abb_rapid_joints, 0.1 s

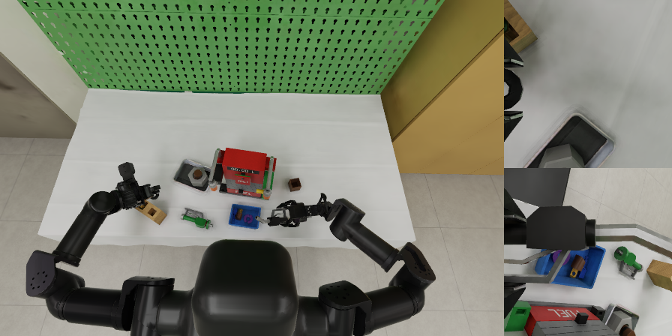R joints -33 -67 63 -113 -20 4 45, 352 -136 146, 1 72 -70, 97 17 19, 56. L joints -5 79 -15 -98 129 45 45, 427 436 158, 38 -6 -92, 36 -91 20, 44. Camera 70 -6 1249, 42 0 -91, 5 -100 2
T_ROB_R: MoveAbsJ [-32.7,-67.4,63.1,-112.9,-19.9,4.0,45.2], vmax, fine, tool0;
T_ROB_R: g_MoveTo 55.9;
T_ROB_L: MoveAbsJ [-4.7,78.6,-15.3,-98.5,129.0,44.7,44.7], vmax, fine, tool0;
T_ROB_L: g_MoveTo 44.2;

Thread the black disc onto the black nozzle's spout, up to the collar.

T_ROB_R: g_MoveTo 14.7;
T_ROB_L: MoveAbsJ [-0.6,81.3,-13.7,-104.0,131.6,41.0,43.4], vmax, fine, tool0;
T_ROB_L: g_MoveTo 0.0;
